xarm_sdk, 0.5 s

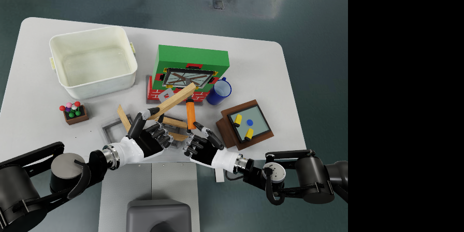R 362 4 191, 91 38 18, 5 34 -94, 18, tips -63 125 174, -72 166 192, -67 123 143, -86 121 132, -107 126 124. L 376 106 247, 91 -36 19, -5 -55 -83, 19, tips 31 117 190, 33 173 200, 40 128 150, 61 130 141, 82 136 135. Camera 195 170 748, 31 -19 -93, 0 -98 20
right.set_servo_cartesian([362.4, 4.4, 190.6, -78.9, 16.8, -64.1])
right.set_gripper_position(168)
right.move_thumb(-62.8, 125.3, 173.7)
right.move_index(-72.4, 165.8, 191.6)
right.move_middle(-66.5, 122.9, 143.1)
right.move_ring(-86.4, 121.2, 132.4)
right.move_little(-107.2, 125.8, 123.9)
left.set_servo_cartesian([375.5, 106.2, 247.1, -77.4, -31.2, -118.1])
left.set_gripper_position(175)
left.move_thumb(30.9, 116.7, 190.4)
left.move_index(33.4, 172.9, 199.8)
left.move_middle(39.8, 128.4, 149.8)
left.move_ring(60.5, 130.2, 140.8)
left.move_little(81.5, 135.6, 134.6)

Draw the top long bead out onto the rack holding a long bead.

right.set_servo_cartesian([352.9, 4.0, 189.3, -78.9, 16.8, -64.1])
right.set_gripper_position(0)
right.move_thumb(-63.4, 124.6, 173.9)
right.move_index(-72.4, 165.7, 191.6)
left.set_servo_cartesian([349.8, 139.0, 209.2, -83.6, -48.0, -101.2])
left.set_gripper_position(0)
left.move_thumb(30.9, 116.5, 190.4)
left.move_index(33.4, 173.1, 199.8)
